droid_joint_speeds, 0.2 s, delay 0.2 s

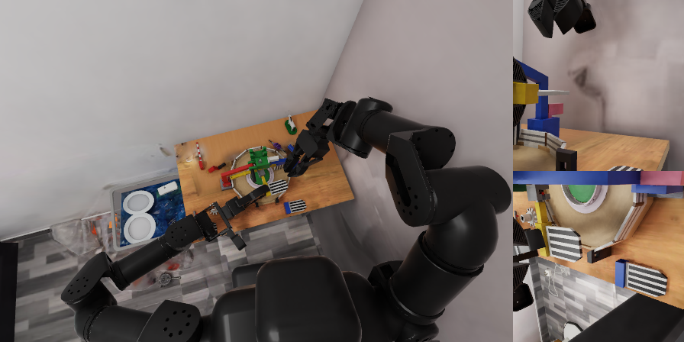R joints 28 -177 -1 -103 68 29 -70, 381 -80 186, -38 53 -76, -92 -29 26, 14. L joints -48 69 -83 -128 -38 -2 18, 356 1 100, 40 -91 0, 1 0 -100, 16. Camera 163 52 908, 31 -4 -95, -15 -99 -1

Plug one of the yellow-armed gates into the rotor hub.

[0.00, 0.00, 0.00, 0.00, 0.00, 0.00, 0.00, 0.84, 0.00, 0.00, 0.00, 0.00, 0.00, 0.00, 0.00, 1.00]
